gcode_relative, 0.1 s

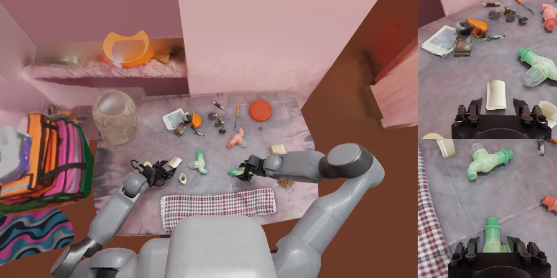R 406 -176 54, 14 39 -91, 94 -33 1, 52. L 444 158 47, 54 -40 -74, -59 -81 1, 58. Camera 76 -20 1355, 36 -1 -93, -1 -100 1

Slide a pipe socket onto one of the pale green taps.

T1 G91 G1 X1.5 Y2.0 Z-4.2 A-0.1 B0.0 C0.2 S52.1
T2 G91 G1 X2.8 Y-1.9 Z-3.8 A0.0 B-0.1 C-0.2 S57.7
